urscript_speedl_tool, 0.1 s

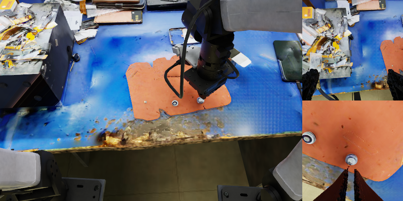R 119 502 334, 1 100 -2, 81 0 59, 11. L -256 227 373, 4 87 49, 100 -1 -5, 94. Camera 545, -3 85 53, 100 3 0

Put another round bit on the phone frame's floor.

speedl(in_tool([0.000, 0.000, 0.000, 0.00, 0.00, 0.00]), a=5) # right
rq_move(225) # right
speedl(in_tool([0.000, 0.000, 0.000, 0.00, 0.00, 0.00]), a=5) # left
rq_move(0) # left
